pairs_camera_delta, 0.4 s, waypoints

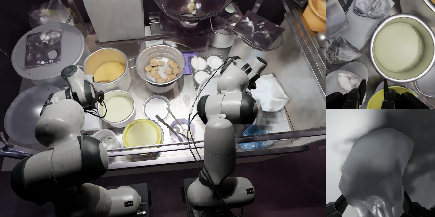R 420 -59 1261, -30 56 77, 59 74 -32, 89. L -373 -14 1080, 3 40 92, 68 -68 27, 34. Camera 1347, -1 -39 -92

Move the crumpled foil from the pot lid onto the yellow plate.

R: position x=+0 y=+0 z=+1 rotation rx=-0.1 ry=+0.0 rz=+0.0 | L: position x=-6 y=+0 z=-3 rotation rx=+0.3 ry=-0.3 rz=+0.3 grip=-1
